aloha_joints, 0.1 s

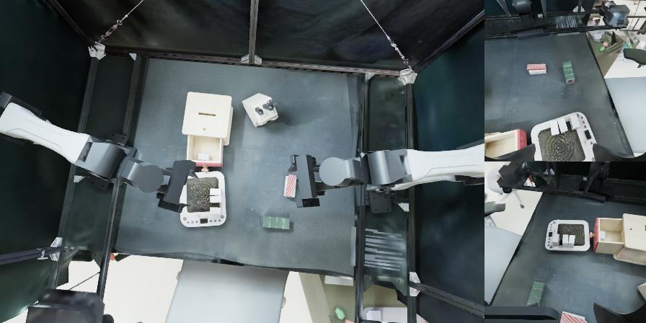R joints 0 71 71 -41 -1 0, -58 -142 261, -14 75 -65, 98 18 -1, 74. L joints -4 73 69 -37 -6 -6, -95 135 247, -14 -76 -64, -99 17 2, 74. Camera -149 -10 1048, 18 1 -98, 9 -100 0
[-0.076, 1.272, 1.212, -0.640, -0.096, -0.106, 1.00, 0.004, 1.232, 1.241, -0.716, -0.013, -0.006, 1.00]

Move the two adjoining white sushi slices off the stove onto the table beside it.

[-0.142, 1.339, 1.100, -0.577, -0.261, -0.281, 0.88, 0.004, 1.232, 1.241, -0.716, -0.013, -0.006, 1.00]
